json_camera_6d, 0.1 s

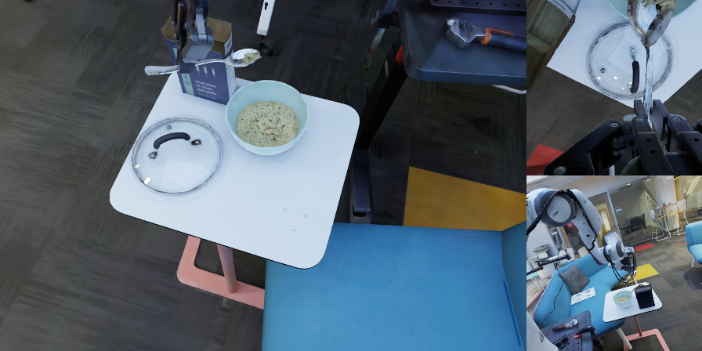R -110 -164 488, -25 56 79, 33 82 -47, 10. Camera 573, 1 -45 -89
{"arm": {"position": [-0.110, -0.164, 0.488], "rotation": [0.911, -0.144, 0.387, 0.330, 0.818, -0.472], "gripper": 0.010}}

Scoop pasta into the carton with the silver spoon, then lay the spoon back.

{"arm": {"position": [-0.132, -0.182, 0.489], "rotation": [0.835, -0.282, 0.472, 0.516, 0.699, -0.495], "gripper": 0.000}}
